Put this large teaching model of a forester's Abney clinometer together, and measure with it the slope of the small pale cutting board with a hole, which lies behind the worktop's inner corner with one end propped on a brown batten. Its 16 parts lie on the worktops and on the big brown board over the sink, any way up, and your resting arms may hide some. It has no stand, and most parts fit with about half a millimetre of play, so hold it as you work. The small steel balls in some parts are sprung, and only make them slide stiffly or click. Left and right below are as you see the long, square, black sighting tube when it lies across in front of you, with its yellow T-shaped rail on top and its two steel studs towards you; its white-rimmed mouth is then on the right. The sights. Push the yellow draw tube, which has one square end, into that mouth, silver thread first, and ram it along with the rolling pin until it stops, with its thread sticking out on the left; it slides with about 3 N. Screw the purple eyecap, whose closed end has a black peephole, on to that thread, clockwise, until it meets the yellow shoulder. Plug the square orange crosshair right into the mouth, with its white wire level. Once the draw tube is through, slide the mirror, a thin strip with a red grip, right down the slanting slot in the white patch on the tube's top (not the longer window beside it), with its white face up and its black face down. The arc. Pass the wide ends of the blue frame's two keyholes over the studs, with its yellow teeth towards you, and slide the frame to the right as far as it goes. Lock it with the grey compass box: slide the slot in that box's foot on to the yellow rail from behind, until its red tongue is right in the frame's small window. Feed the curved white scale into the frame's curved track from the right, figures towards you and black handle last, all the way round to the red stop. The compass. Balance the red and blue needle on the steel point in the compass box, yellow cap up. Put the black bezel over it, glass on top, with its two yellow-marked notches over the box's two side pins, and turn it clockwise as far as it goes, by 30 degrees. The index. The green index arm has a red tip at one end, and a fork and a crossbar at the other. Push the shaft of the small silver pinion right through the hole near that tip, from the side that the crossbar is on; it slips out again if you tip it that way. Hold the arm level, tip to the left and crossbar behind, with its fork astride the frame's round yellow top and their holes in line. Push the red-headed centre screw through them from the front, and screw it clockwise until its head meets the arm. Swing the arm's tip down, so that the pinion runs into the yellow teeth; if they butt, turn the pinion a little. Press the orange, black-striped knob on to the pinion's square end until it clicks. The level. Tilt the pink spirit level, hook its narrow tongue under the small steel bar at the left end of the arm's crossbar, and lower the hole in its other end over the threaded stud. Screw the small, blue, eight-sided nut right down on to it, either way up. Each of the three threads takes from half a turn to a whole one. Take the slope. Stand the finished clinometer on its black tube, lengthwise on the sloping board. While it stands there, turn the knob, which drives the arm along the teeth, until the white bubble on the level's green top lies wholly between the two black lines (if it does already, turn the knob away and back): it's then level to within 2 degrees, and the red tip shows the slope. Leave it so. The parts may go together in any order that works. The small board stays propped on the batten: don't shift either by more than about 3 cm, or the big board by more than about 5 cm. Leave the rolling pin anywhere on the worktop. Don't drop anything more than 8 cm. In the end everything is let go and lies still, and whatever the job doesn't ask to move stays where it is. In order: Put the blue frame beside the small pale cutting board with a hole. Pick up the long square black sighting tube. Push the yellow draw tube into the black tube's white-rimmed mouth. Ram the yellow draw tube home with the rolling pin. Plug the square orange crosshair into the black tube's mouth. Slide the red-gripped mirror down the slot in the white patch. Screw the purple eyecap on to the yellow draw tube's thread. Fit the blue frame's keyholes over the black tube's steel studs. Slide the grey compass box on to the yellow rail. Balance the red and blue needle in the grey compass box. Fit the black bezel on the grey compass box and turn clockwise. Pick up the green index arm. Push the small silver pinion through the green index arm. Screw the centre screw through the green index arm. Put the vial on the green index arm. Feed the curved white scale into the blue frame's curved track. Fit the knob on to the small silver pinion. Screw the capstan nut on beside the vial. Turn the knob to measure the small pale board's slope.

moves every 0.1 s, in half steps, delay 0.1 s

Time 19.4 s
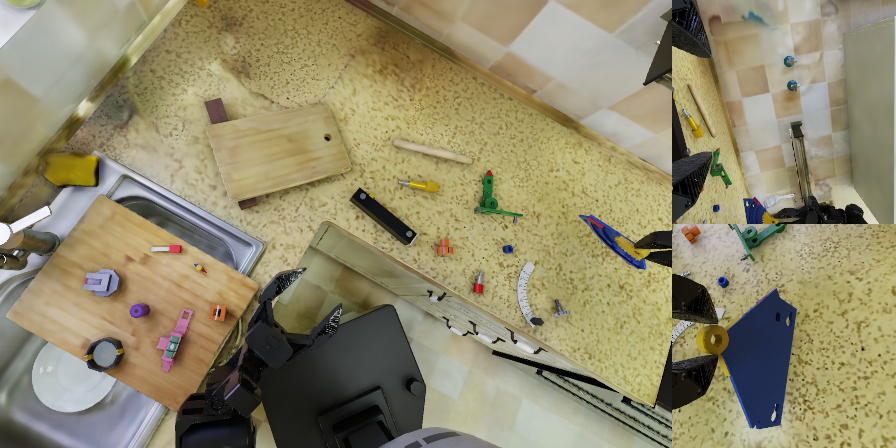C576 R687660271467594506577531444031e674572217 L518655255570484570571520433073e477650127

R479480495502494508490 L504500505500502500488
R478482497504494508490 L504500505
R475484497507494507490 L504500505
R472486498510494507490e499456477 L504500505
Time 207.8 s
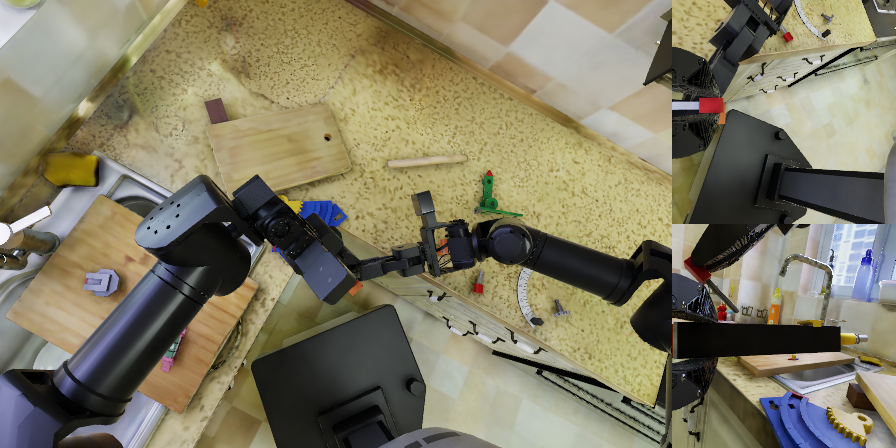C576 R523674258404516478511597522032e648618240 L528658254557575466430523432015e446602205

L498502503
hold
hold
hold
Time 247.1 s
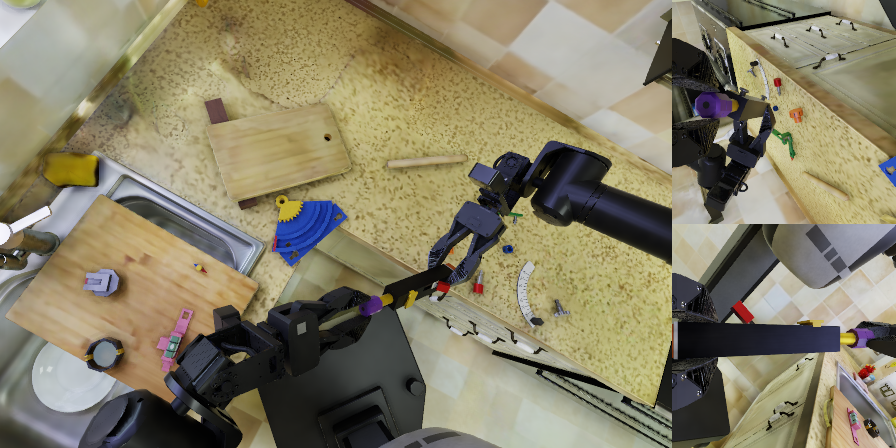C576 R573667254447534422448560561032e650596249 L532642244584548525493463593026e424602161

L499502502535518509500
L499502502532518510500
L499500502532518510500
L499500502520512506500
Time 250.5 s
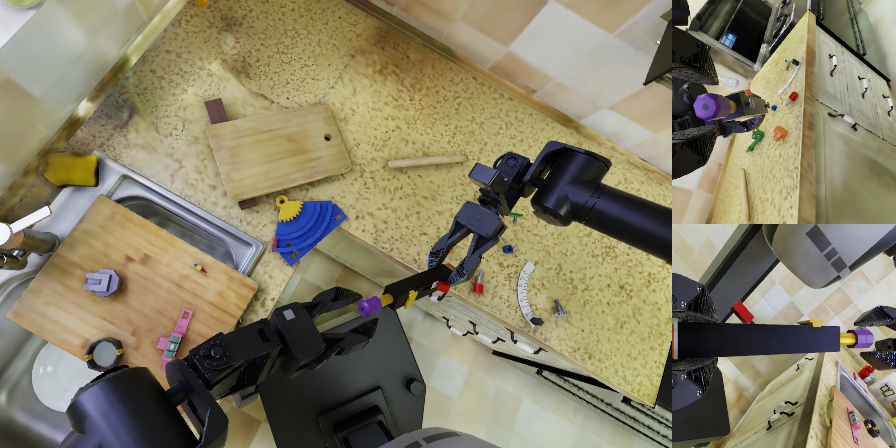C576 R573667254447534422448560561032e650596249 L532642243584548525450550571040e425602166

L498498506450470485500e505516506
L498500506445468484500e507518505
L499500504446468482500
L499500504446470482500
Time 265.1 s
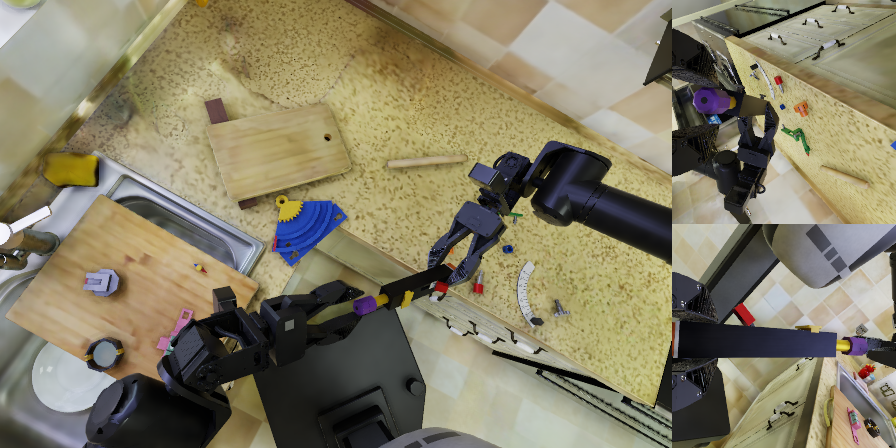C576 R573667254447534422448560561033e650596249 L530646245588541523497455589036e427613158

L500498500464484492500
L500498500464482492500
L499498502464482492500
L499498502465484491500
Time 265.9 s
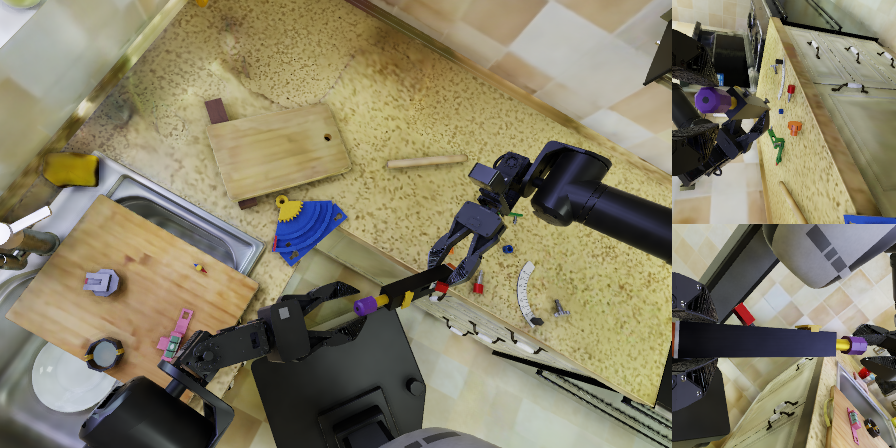C576 R573667254447534422448560561033e650596249 L530646245588541523474503597034e427611159

L499498504502500501492
L499500504502500501492
L499500504500498500492
L499500504500498500492
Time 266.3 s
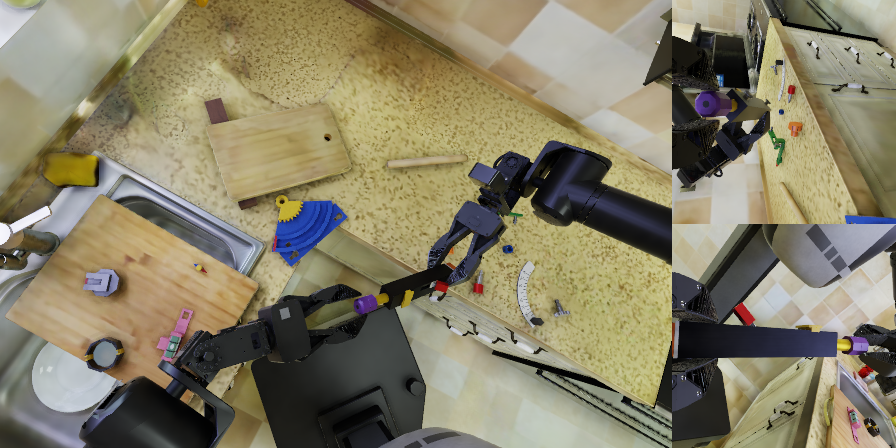C576 R573667254447534422448560561033e650596249 L531646245588541522474503597026e427611159

L498500503500500500492
L499500502500500500495
L499500502500500500495
L499500502514506505506
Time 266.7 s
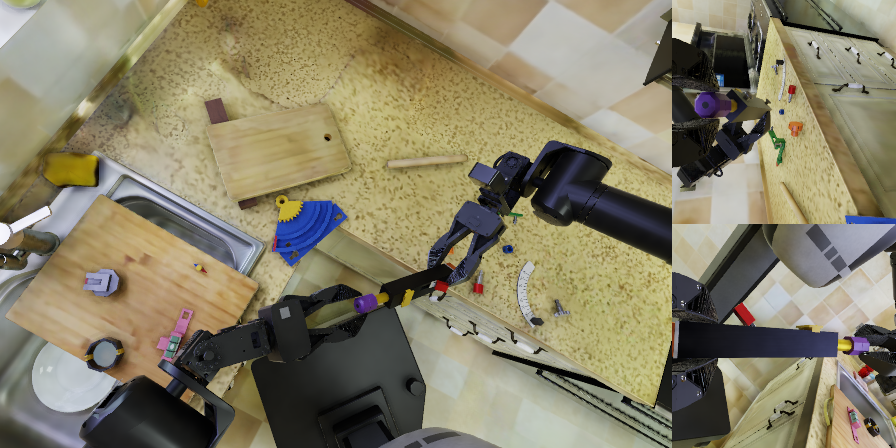C576 R573667254447534422448560561033e650596249 L531646245588541522474503597026e427611159

L499500502527512507500
L501502498532514507500
L501506496529514508500
L501506496529514508500
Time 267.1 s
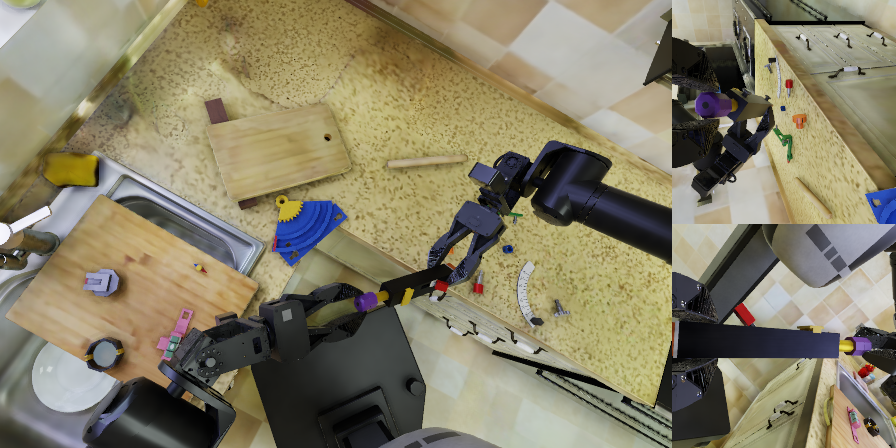C576 R573667254447534422448560561033e650596249 L531645246588541523482483597027e427612158

L499506497530516509500
L498506496530516509500
L499506497529514508506
L499506497529514508500
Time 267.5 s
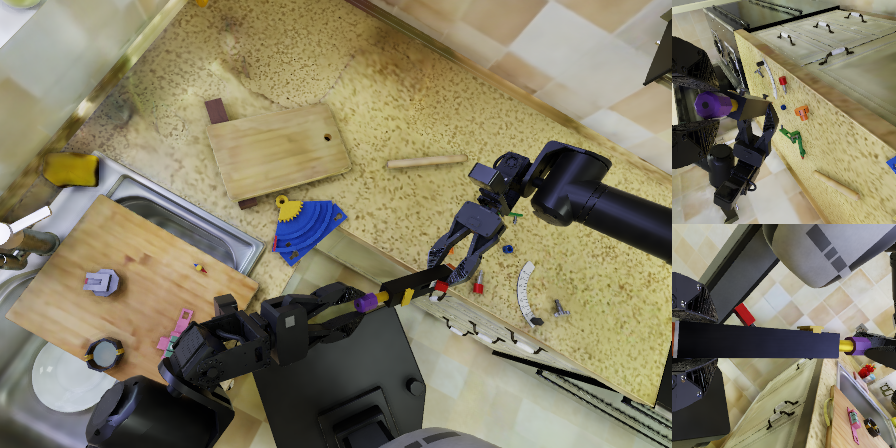C576 R573667254447534422448560561033e650596249 L531645245588541523494460591028e427612158

L499506497528514509500
L499506497528514509500
L499506497530516509500
L499506497517510504500
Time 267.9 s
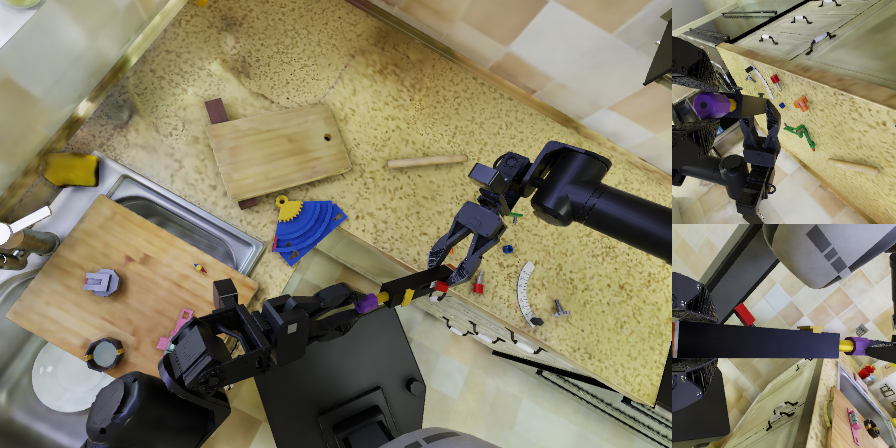C576 R573667254447534422448560561033e650596249 L531645246588541524506440580027e428613158

L501504496
L502504494
L502504494
L502504494
L502504494
L501504496
L501502496
hold
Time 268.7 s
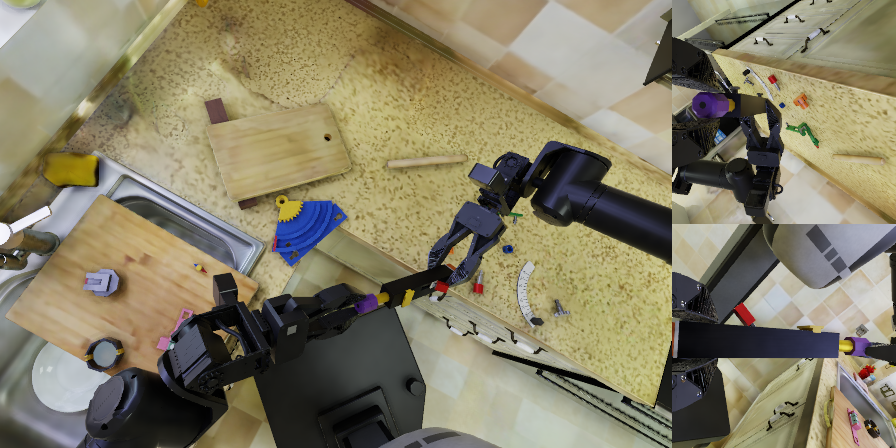C576 R573667254447534422448560561033e650596249 L531645245588541523509437577026e428614159

hold
hold
L501500498500500500515
L501500498500500500515
L500500500500500500512
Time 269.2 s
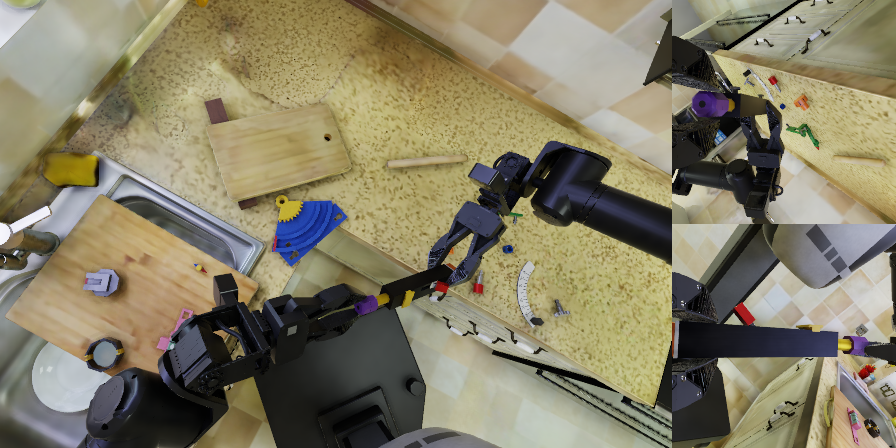C576 R573667254447534422448560561032e650596249 L531646245588541523509437577032e428614159

L499500502500500500505
hold
hold
hold
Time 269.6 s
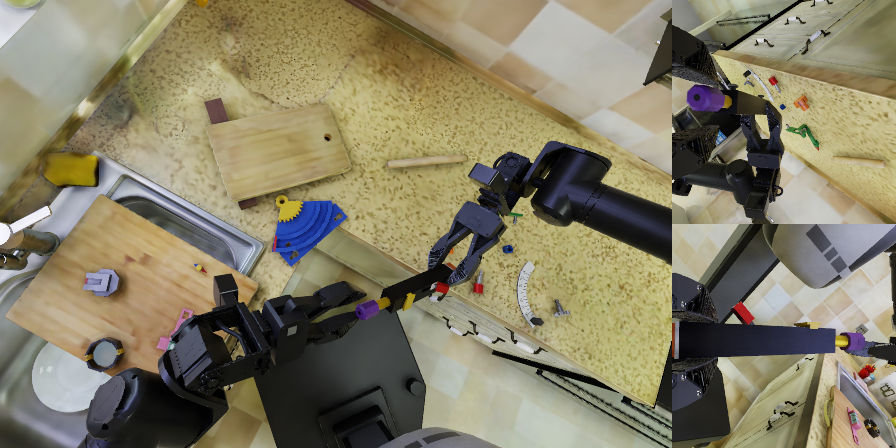C576 R573667254447534422448560561032e650596249 L531646245588541523509437577040e428614158

hold
L499498502
L500498500483492496500
L500498500465484491500
L499500497458480490500
L499498497460480492500
L500496500461482490500
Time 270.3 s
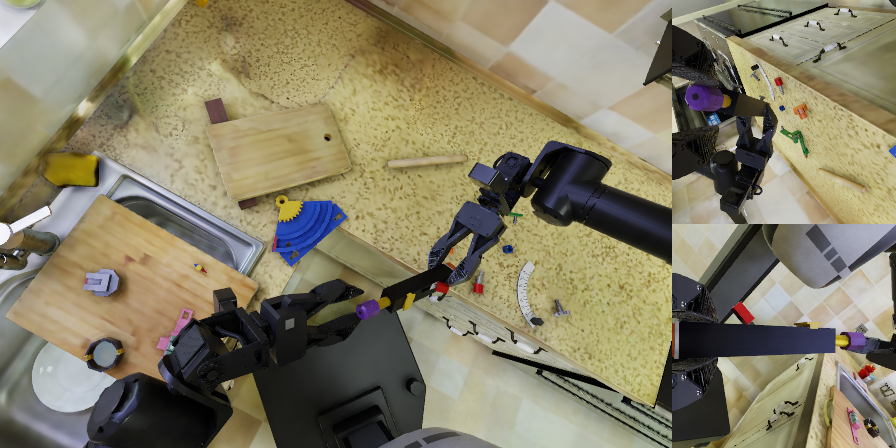C576 R573667254447534422448560561032e650596249 L530646245588541523496458591040e427613158

L500496500462482488500
L501496503461480490500
L501494503461480490500
L501492503462482491500
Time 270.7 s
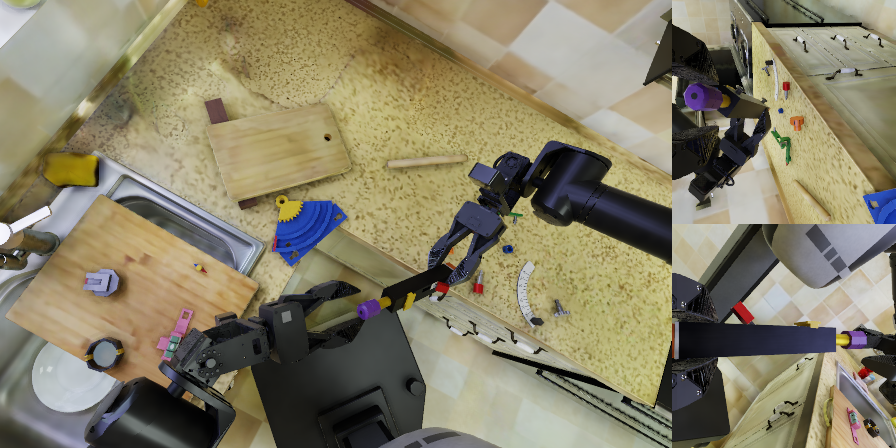C576 R573667254447534422448560561032e650596249 L530647245588541523480488597041e427612158

L501494503461482490500
L501492506462480488500
L501492506462480488500
L501492506461480490500
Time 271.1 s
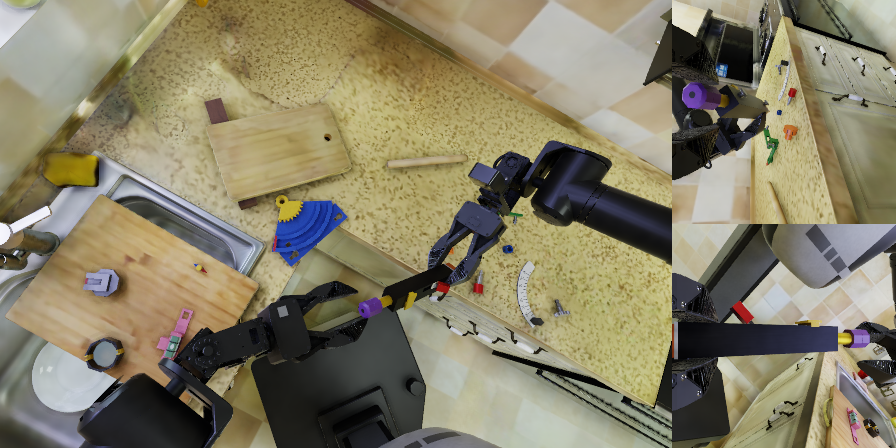C576 R573667254447534422448560561032e650596249 L530647244588541522466524591041e427611160

L500492507462480491500
L500492507464480489500
L499494509462480488500
L497494508459480489500
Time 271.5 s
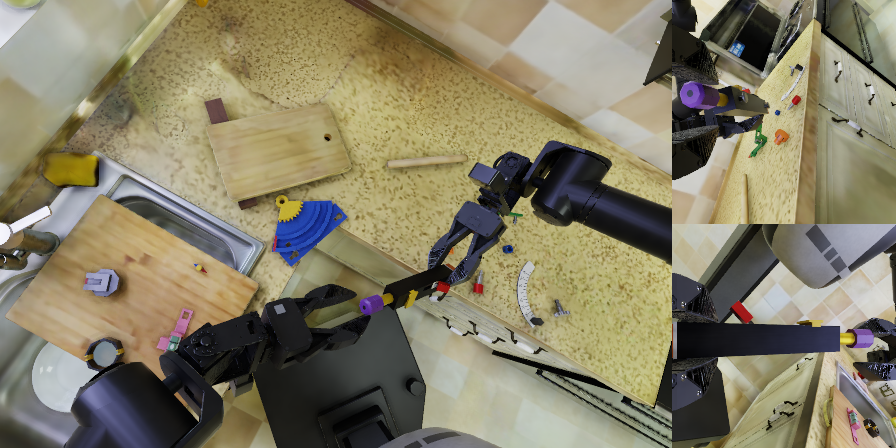C576 R573667254447534422448560561032e650596249 L531646244588541523458548577041e427611162

L497496508459480489500
L496496509477488494495
L496498509496496499495
L496500509502498501495
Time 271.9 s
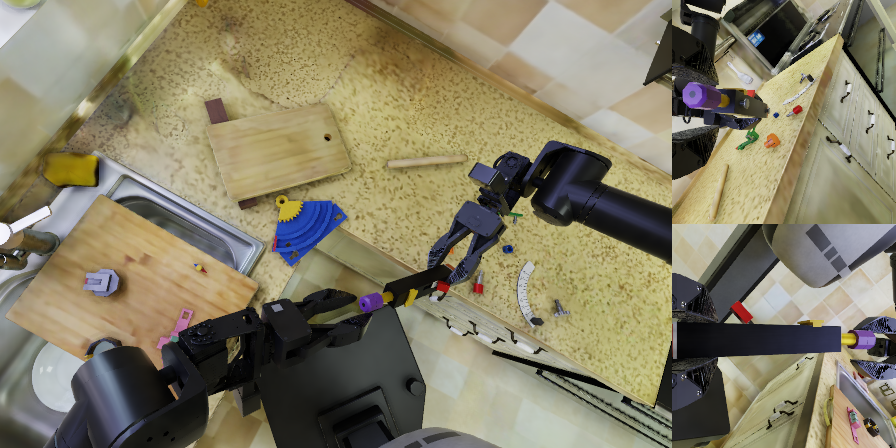C576 R573667254447534422448560561032e650596249 L531646244589541522455567560038e428612164

L496500509502498501492
L496500509502498501492
L495500507502498501492
L495502507502498501492
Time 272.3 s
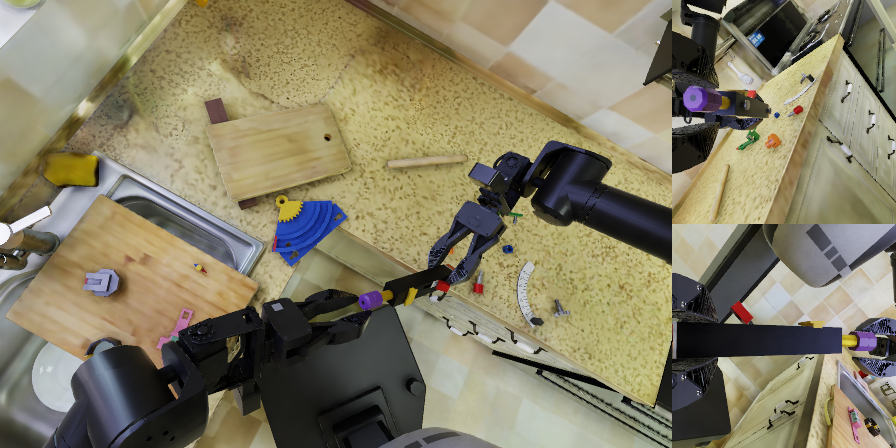C576 R573667254447534422448560561032e650596249 L531645244589540522455566560032e428612165

L497502505500498500492
L496502502499498502492
L497502501499498502492
L498500499500500500492
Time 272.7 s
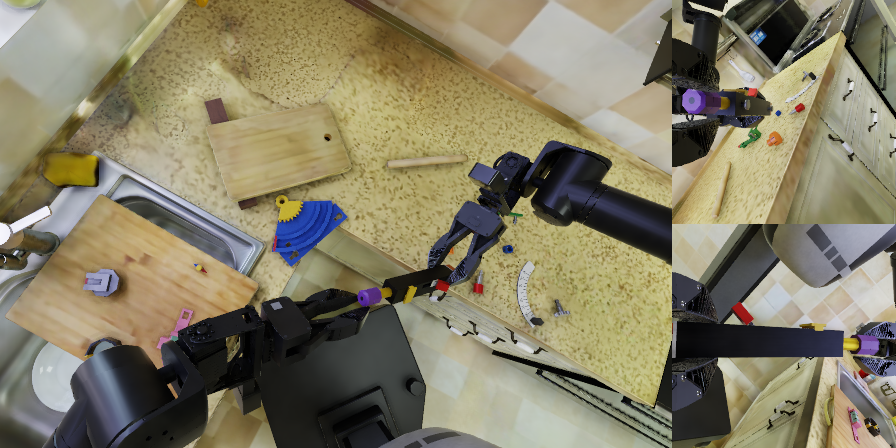C576 R573667254447534422448560561032e650596249 L531646245588541523454566559024e428612164

L500500500500500500492
L500500500500500500492
L500500500500500500492
L500500500500500500492
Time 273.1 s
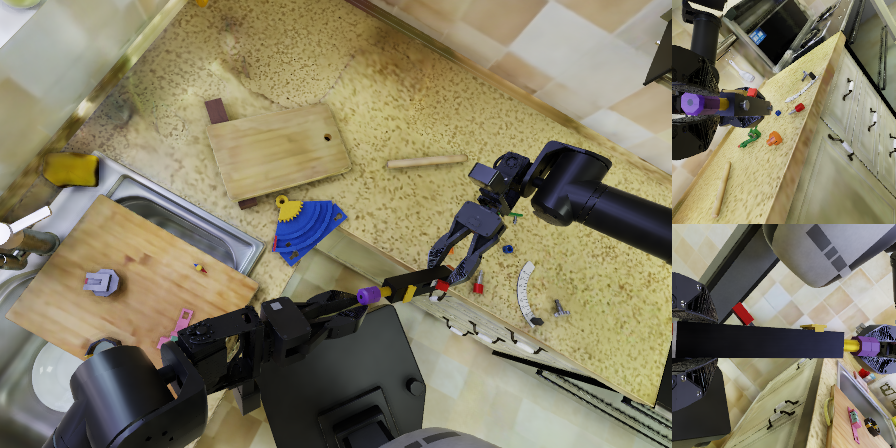C576 R573667254447534422448560561033e650596249 L531646245588541523454566559015e428612164

L500500500500500500493
L500500500500500500494
L500500500500500500495
L500500500500500500495
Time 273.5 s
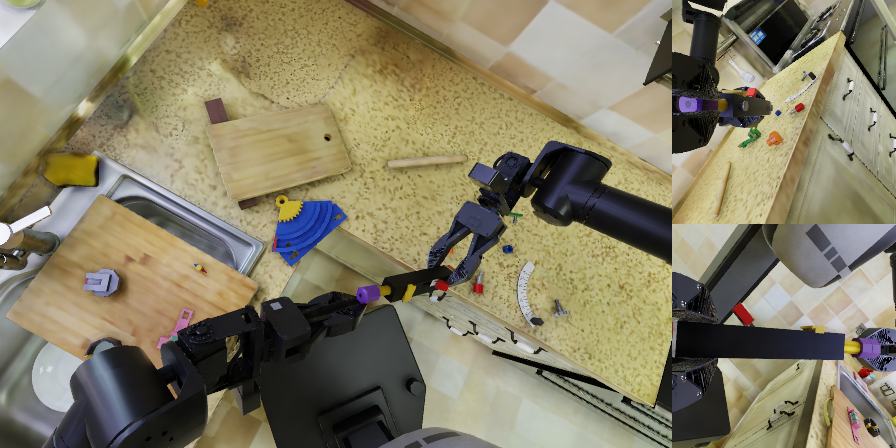C576 R573667254447534422448560561033e650596249 L531646245588541523454566559008e428612164

L500500500500500500495
R499504504 L505496496
R499504504 L505496496
R501504503 L505498496
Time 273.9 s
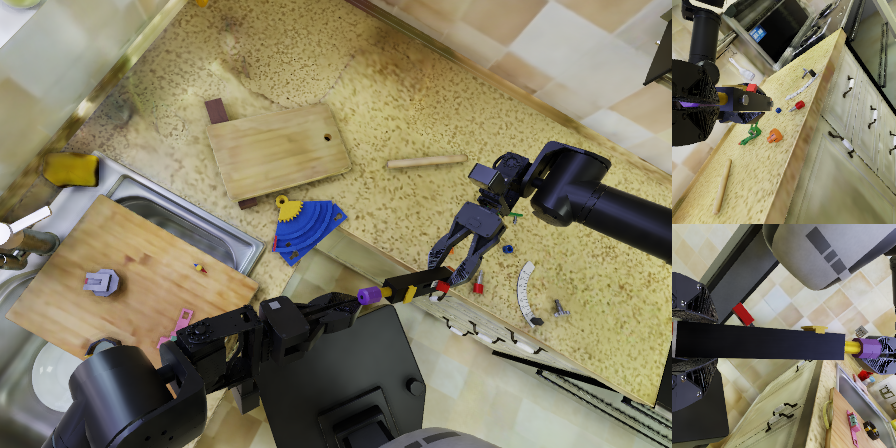C576 R573667254448533422447560561033e650596249 L530646246588541524453566559000e428612164

L502498497
L502498497515508503500
L501500498532516507500
L501500498536518511500
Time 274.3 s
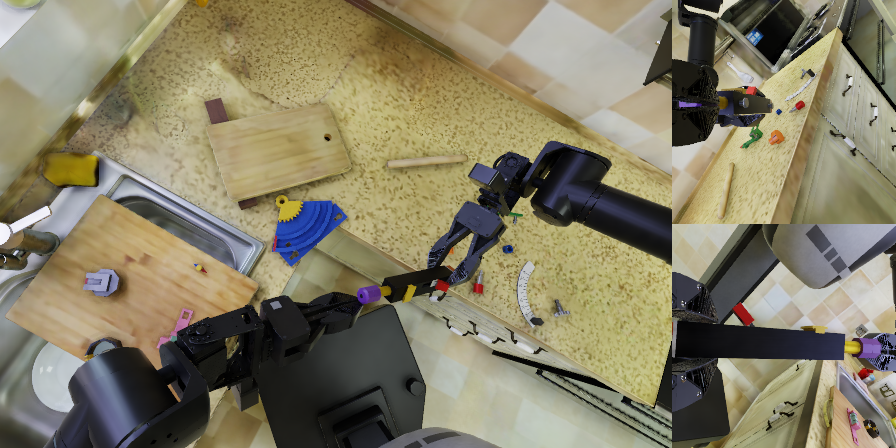C576 R573667254447534422448560561033e650596249 L530646246588541523455560566000e428612164

L502500497535516509500
L503498495535516509500
L502502494535516509500
L503502495533518508500e502508487
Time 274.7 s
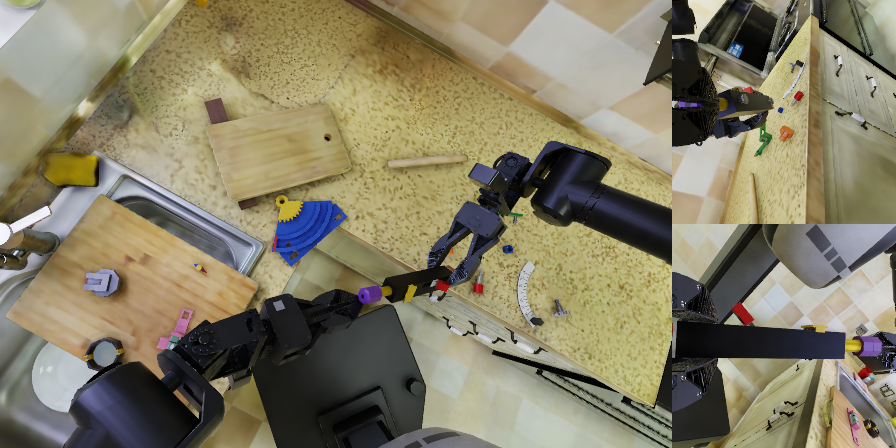C576 R573667254447534422448560561033e650596249 L530645246588541524460537584000e427612162

L502504494533518508500e502510487
L502500497533516508500
L502500497533516508500
L502502497533516508500
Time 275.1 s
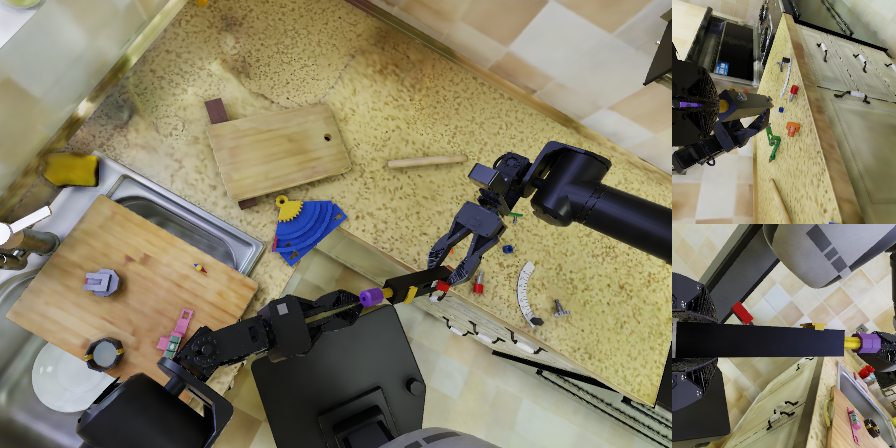C576 R573667254447534422448560561032e650596249 L530645246588541523470511595000e427613159

L502504497533516508500
L502504494533516508500
L501504496533516508500
L499506497532516510500
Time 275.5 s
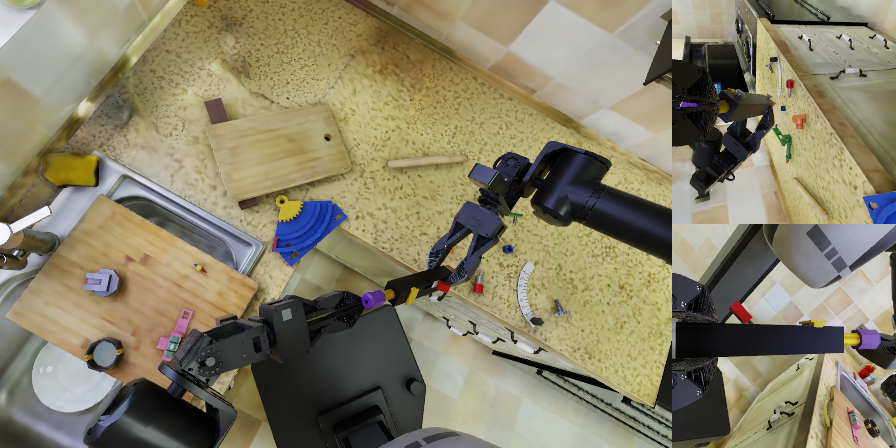C576 R573667254447534422448560561032e650596249 L531645246588540524483482597000e427613158

L499506497532516510500
L499506497518508505500
L501506496
L501504498
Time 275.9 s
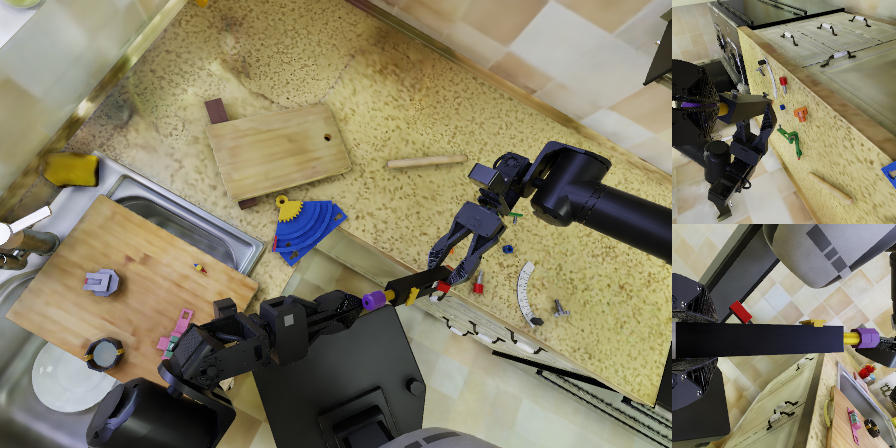C576 R573667254447534422448560561032e650596249 L531645245588541524490467594000e428613157

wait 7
L496498499
L492496497
L488494496
L485494497
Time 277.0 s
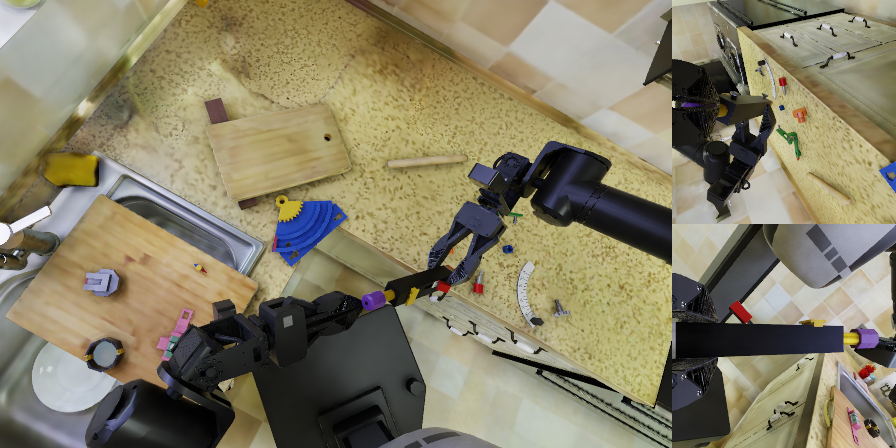C576 R573667254447534422448560561032e650596249 L530645245588541524490467594000e427613156

L488494496
L489496498
L494498498
hold
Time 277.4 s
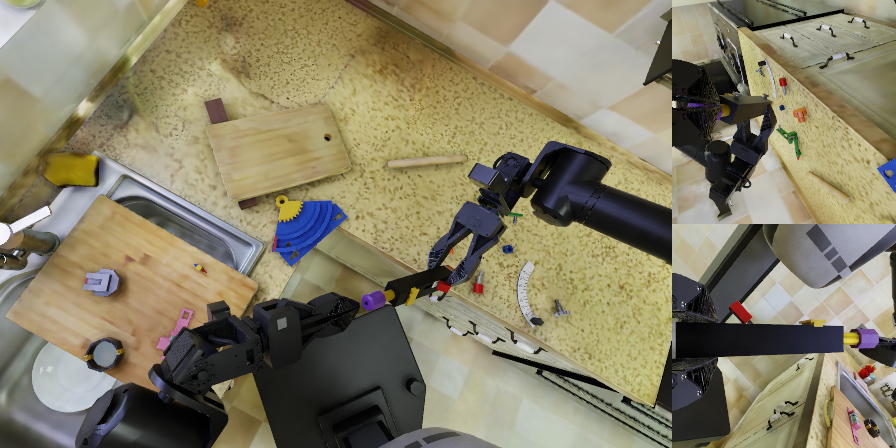C576 R573667254447534422448560561032e650596249 L528644245588541524490467594000e427612155

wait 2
L494498498
L491496499
L487496498
L487494498
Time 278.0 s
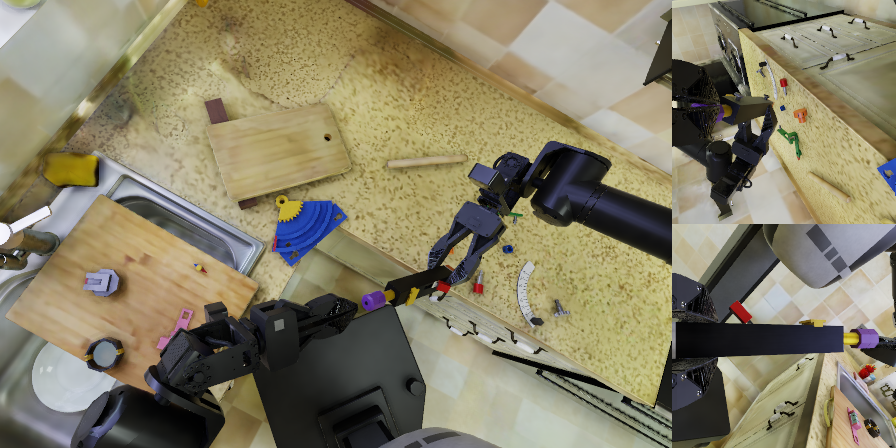C576 R573667254447534422448560561032e650596249 L527644244588541523490467594000e426611154

L487496498
L491496499
L494500501
hold
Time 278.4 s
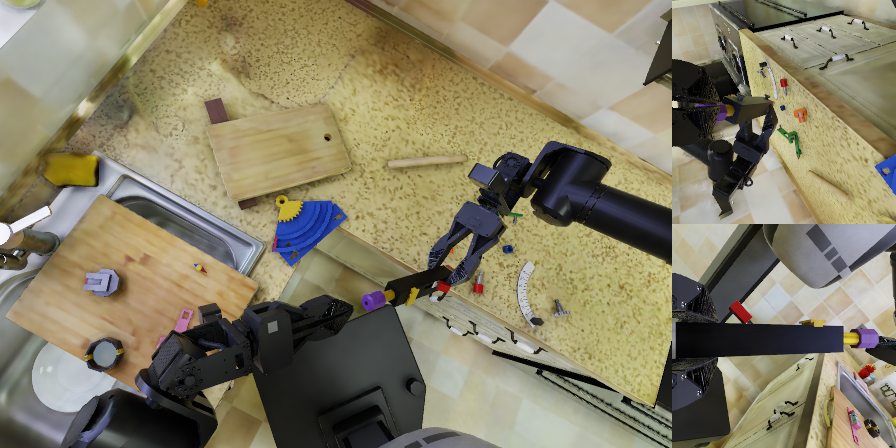C576 R573667254447534422448560561032e650596249 L525643244588541524490467594000e426610153

hold
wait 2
L496498499
L492496497
L488494496
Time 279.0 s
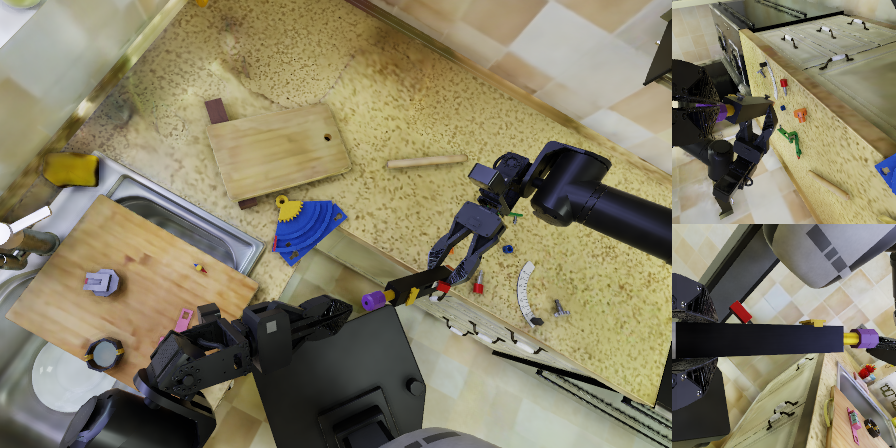C576 R573667254447534422448560561032e650596249 L525643244588541524490467594000e426609153

L485494497
L487496498
L491498499
L496498499
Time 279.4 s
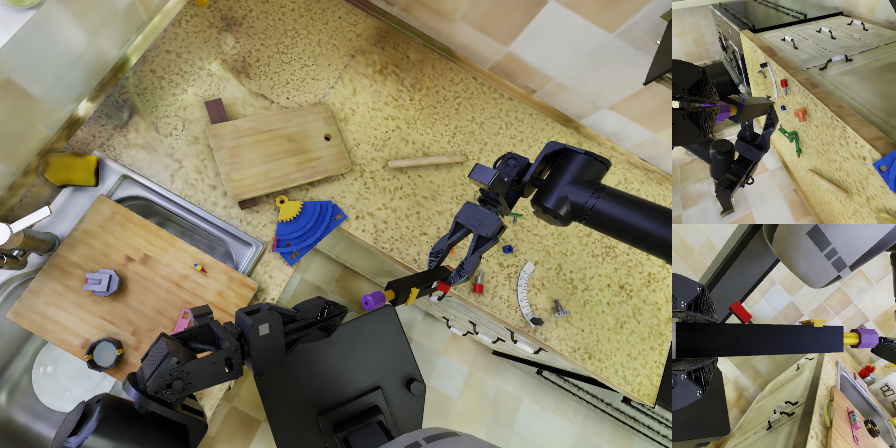C576 R573667254447534422448560561032e650596249 L522642243588541524490467594000e425608152

hold
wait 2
L500500500500500500538
L500500500500500500538
L500500500500500500531
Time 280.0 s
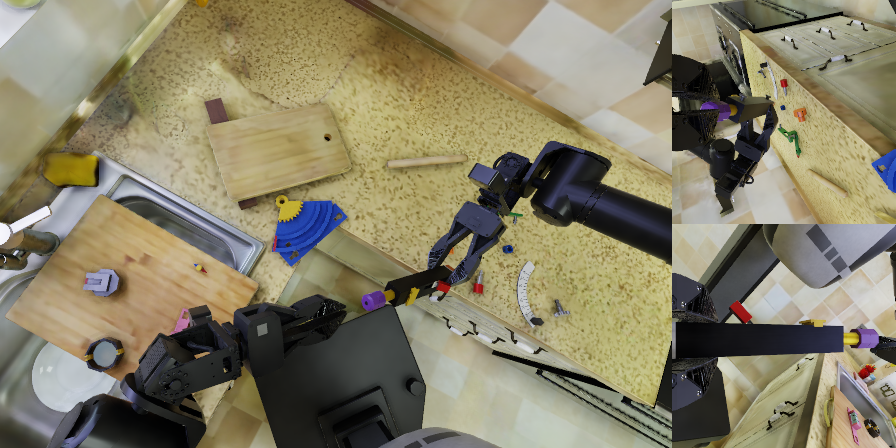C576 R573667254447534422448560561032e650596249 L522642243588541524490467594016e425607152

L500500500500500500512
hold
hold
hold
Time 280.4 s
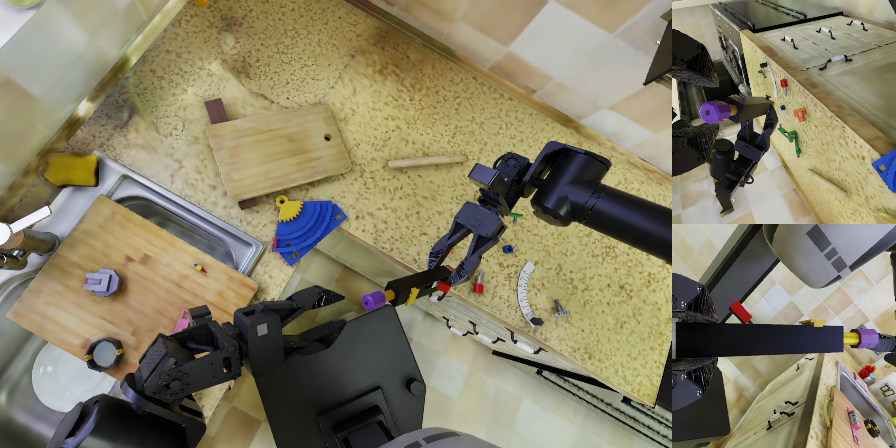C576 R573667254447534422448560561032e650596249 L522642243588541524490467594036e425607151

hold
L488494496
L476488493
L467488494500500500509
L469490496500500500509
L473492496499500502507
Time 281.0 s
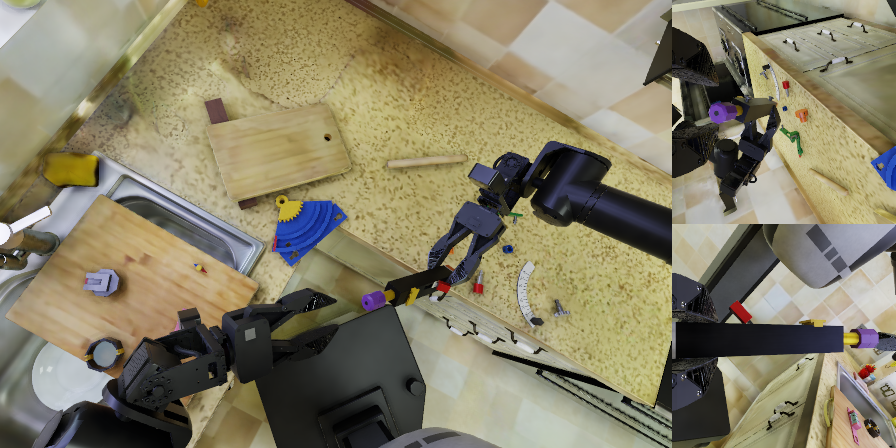C576 R573667254447534422448560561032e650596249 L517639241588541523490467594042e424604149

L479494495
L484494499
L486494500
L487494498
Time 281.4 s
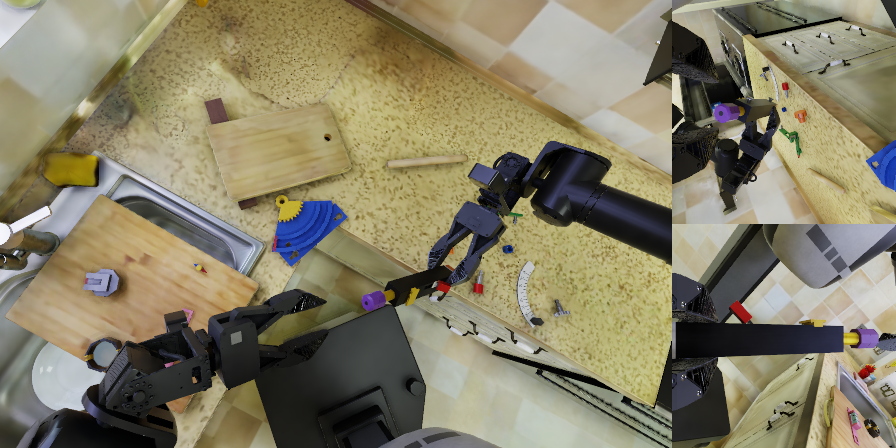C576 R573667254447534422448560561032e650596249 L514638241588541523491468594044e423602147

L487494498
L485494497
L490498500
L494500501
